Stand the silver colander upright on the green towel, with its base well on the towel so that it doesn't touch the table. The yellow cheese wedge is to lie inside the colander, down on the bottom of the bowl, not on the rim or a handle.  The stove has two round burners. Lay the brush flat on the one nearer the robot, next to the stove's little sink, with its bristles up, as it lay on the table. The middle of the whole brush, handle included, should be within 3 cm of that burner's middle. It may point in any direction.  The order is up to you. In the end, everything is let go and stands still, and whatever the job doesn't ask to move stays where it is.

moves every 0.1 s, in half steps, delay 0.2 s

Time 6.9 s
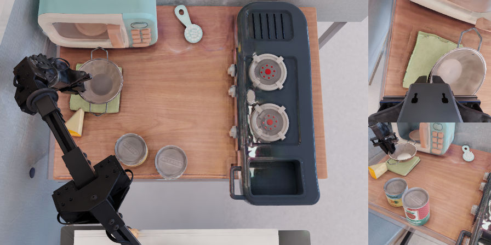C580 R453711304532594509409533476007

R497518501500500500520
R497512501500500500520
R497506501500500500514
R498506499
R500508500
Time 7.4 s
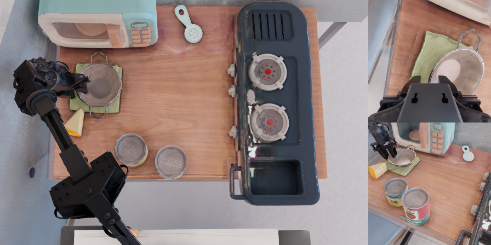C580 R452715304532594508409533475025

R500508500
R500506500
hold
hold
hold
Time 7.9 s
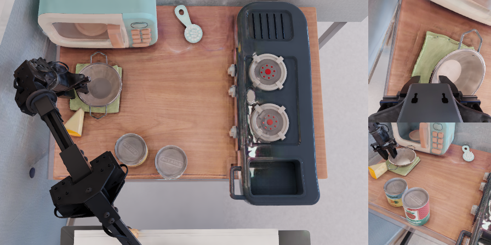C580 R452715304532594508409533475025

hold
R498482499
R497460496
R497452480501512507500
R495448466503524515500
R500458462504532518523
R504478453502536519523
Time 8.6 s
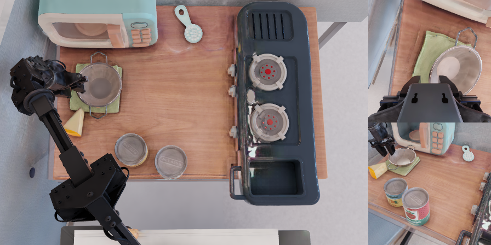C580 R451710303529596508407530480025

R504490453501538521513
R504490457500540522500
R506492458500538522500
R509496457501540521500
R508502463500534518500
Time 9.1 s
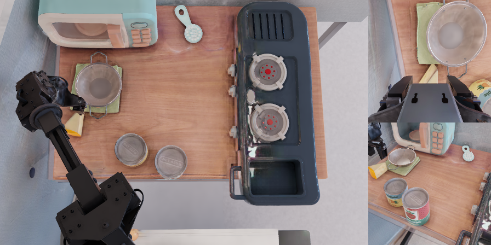C580 R449706291512599501401511512048

R508510471500528513500
R510510485501516507500
R512502495
R509498500
R510498498
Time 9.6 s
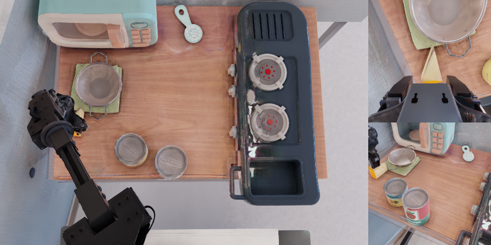C580 R449708284500600501406499533048

R510500498
R509500500
R506500501
R504500500
hold
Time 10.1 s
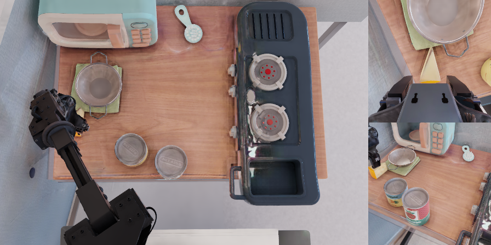C580 R449708284499600501406499534048

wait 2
R502520496
R502540496
R503548495
R505550496496502498500
R505540496
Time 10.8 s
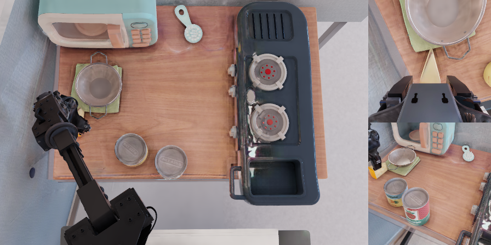C580 R450711285498600503406497534048

R503528499
R501516498498500499460
R501508498498500499460
R501504498498500499466
R501504498498500499468
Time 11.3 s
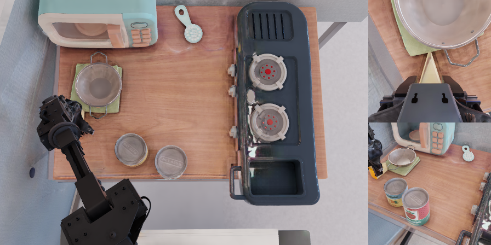C580 R450717284498600502406498535034

R501504498498500499468
R501506498498500499468
R498488499
R496470500
R494454504
R490444506
R489446508
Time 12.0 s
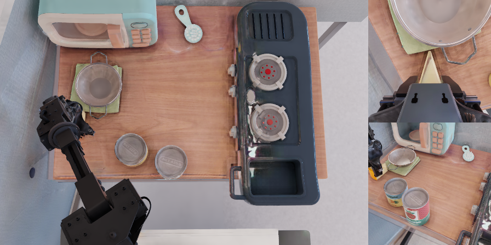C580 R451717283500600499406501535032

R489452508
R493470505
R493482505
R493488505
R495490504
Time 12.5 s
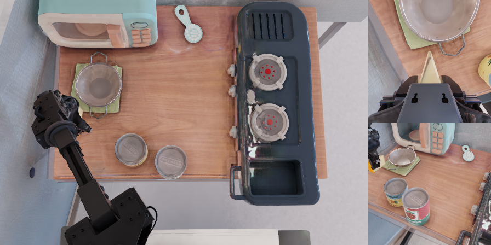C580 R451709283500600498406501535032

R494490504
R494490504
R496492503
R499496502
hold
hold
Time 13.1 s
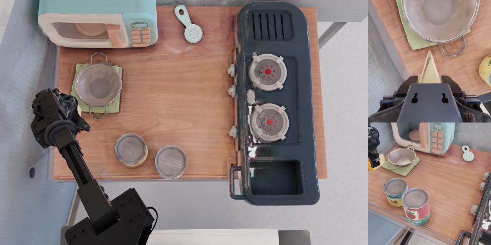C580 R450708284500600499407500536032

hold
R511492514503490499490
R522488527503482499490
R534492547504468500490
R549494563507460499490
R555504569508460497490
R557514565506460496490
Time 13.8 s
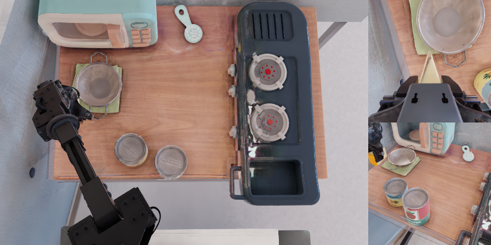C580 R452704290498600503401497517032

R549530554504466497490
R542542546504472497490
R527550530504484497490
R518550514501494498490
R510540503
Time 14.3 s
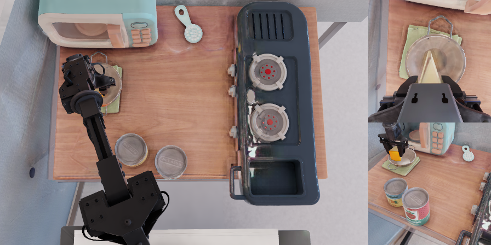C580 R462708303498600507401499484032

R507532499
R506520501498500499515
R506512501500498500515
R507510499500498500512
R507510499
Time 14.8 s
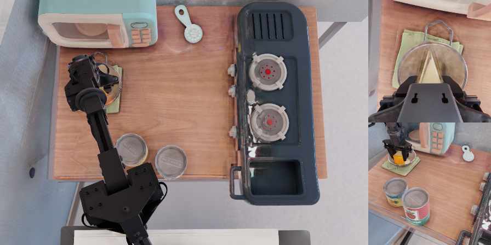C580 R462713305497600509402499482039

R506508501
R506508501
R505508498
R503504499
hold
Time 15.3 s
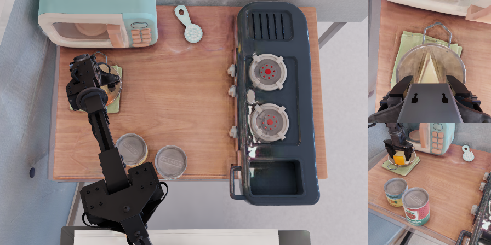C580 R463713305497599510402499482046

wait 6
R500478500
R497454501
R512422508504498502500
R528400516508494502500
R564422533513492505505
R597456543517492506505
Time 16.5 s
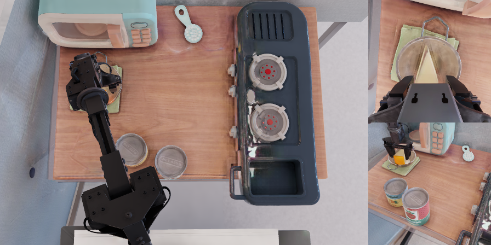C580 R464708304498600507402500479046

R618490547515496506500
R621508549515496506500
R617516556512496506500
R613520560512496506500
R608528569512496506500
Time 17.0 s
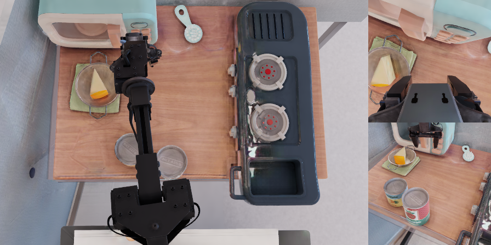C580 R486700314492598520406500465050

R605524576513496505500
R592528570510496503500
R581532562507498504500
R557532543503498504500
R535534527501500503500
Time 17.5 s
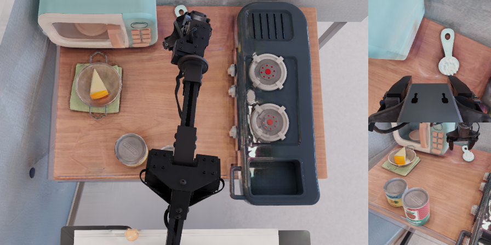C580 R509706332487594530410501457050

R516520513
R504504505
R499492502
R499492502
R499492502
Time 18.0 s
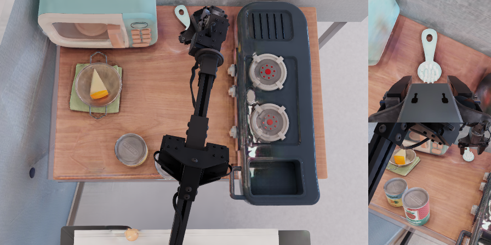C580 R515712337486594531410501456050

R499492502
R501494503
R499496502
hold
hold
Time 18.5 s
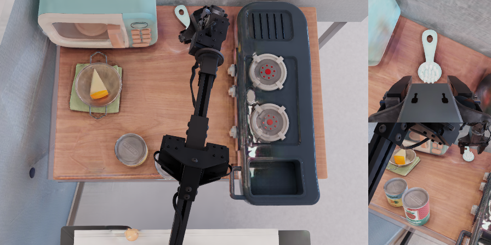C580 R515711337485594531410501456050

hold
R491514509
R485528517
R482538518
R482544513
R488534510
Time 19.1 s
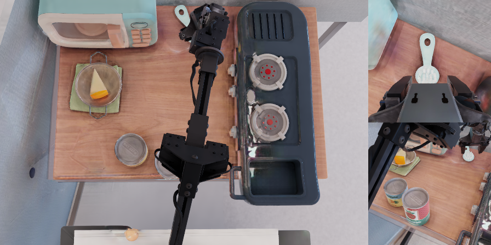C580 R515713339486594532410501456050

R487526507
R487516504500498500460
R489506503500498500460
R491502504500500500463
R489504503500500500464
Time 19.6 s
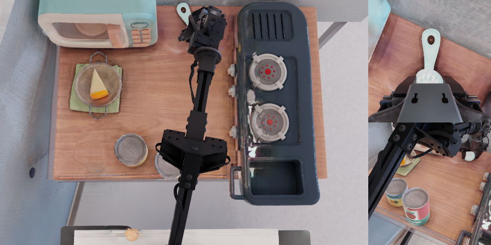C580 R515719340485594530410500456037

R490504502500500500464
R494490495
R499476488
R506462485
R510452480
R514456482
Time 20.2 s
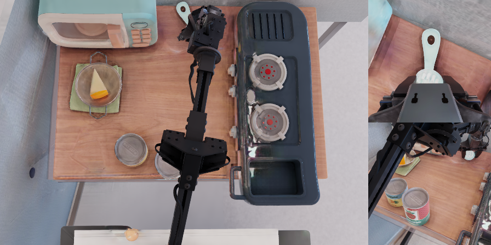C580 R514717340485594531410500456037

R512462486
R507480490
R507492495
R506498496
R505500494
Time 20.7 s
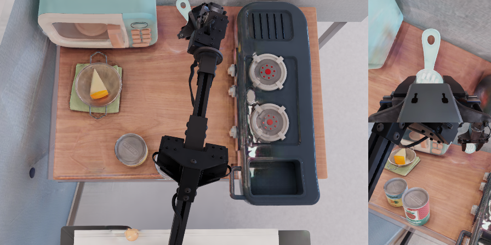C580 R514709338485593533410501456037

R507500495
R506500496
R505500496
R504498497
hold
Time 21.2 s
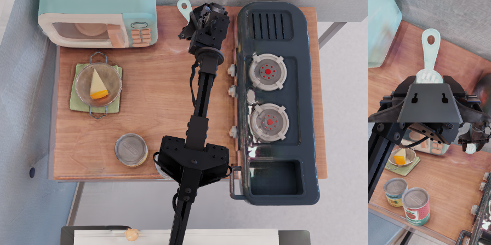C580 R515709337485594532410501456037

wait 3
R509498487500502500490
R518494473500506500490
R542484445500514500490
R559476425503520499490
R570472412504526497490
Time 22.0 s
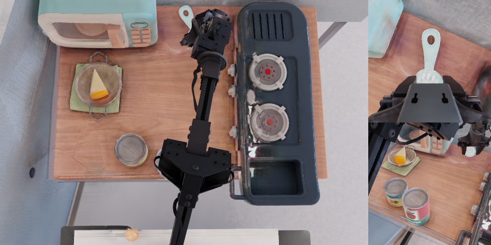C580 R516709332485594529409499458037

R573470410505530498490
R574472408505530498490
R574472408504530497490
R574474408504530497490
R573476405503530499490
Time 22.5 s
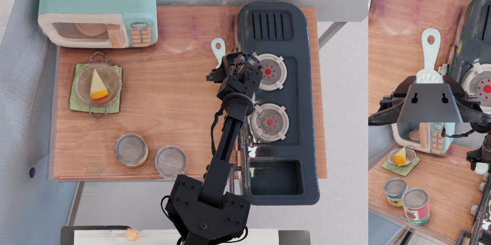C580 R532705310491594532403499478037

R571480410503530499490
R568484416504528497490
R561496426502522496490
R553504435501518498490
R539518455501514498490
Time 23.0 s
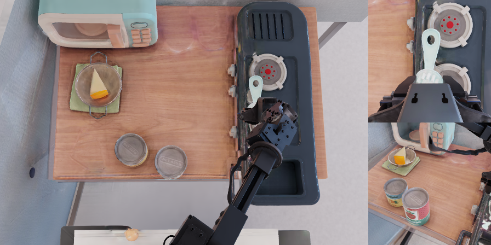C580 R546702288498594534400499499037

R527530469501510498490
R513530484
R505526494
R503518499500502500514
R501510498500500500514
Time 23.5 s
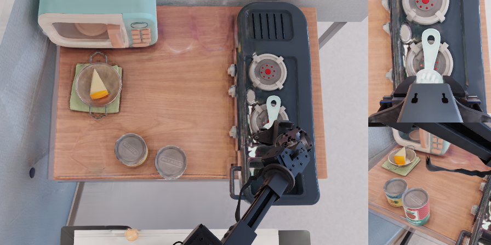C580 R553705280503594535400500506037

R503504499500500500511
R503504499
R503504499
R502506501
hold
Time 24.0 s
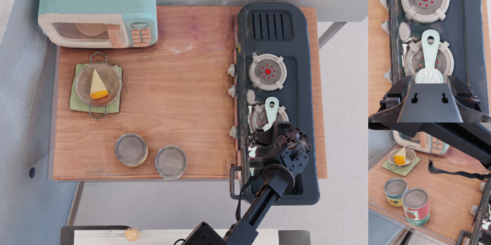C580 R553706280502593535400500506049

hold
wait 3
R501482498
R499462497
R495442479
R489428461
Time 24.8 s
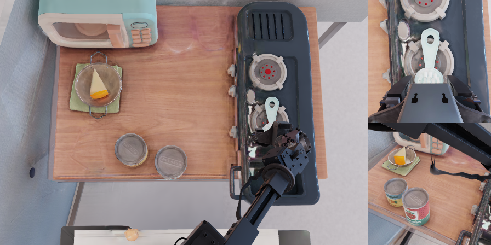C580 R553706280502594535400499506049

R485434450
R480454443
R484468449
R489476461
R493486478
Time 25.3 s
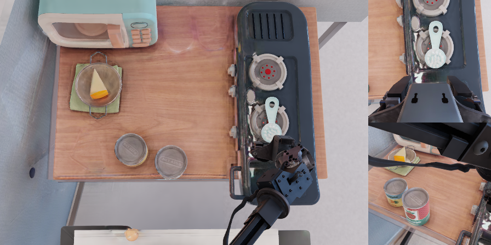C580 R550694270502593536400499507049

R497494489
R498498495
R497500496
R497500496
R496500495
R497500496
hold
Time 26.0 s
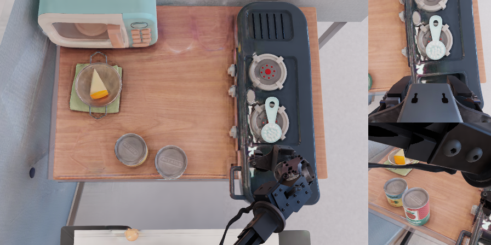C580 R549692266503593536400500508049

hold
hold
hold
hold
hold
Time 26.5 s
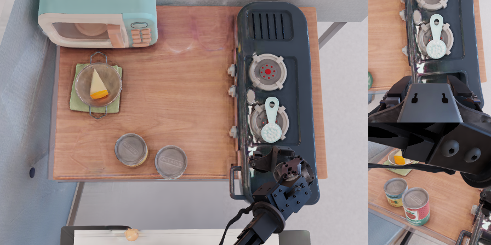C580 R549692266502593536400500507049

hold
hold
hold
hold
hold
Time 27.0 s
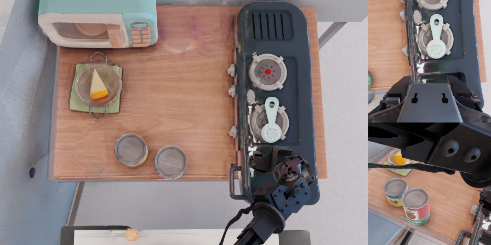C580 R549691266502593536400500507049

hold
hold
hold
hold
hold
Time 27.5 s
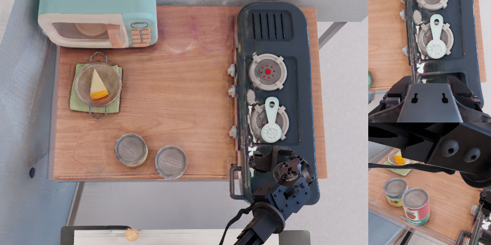C580 R549691266503593536400500507049

done
